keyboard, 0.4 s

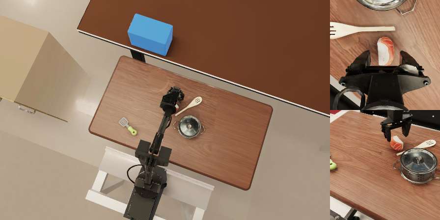R 34 1028 240, 1 100 1, -85 1 -53, 49. Camera 1076, 0 98 20, 100 0 0

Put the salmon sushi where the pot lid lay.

> f21 w2
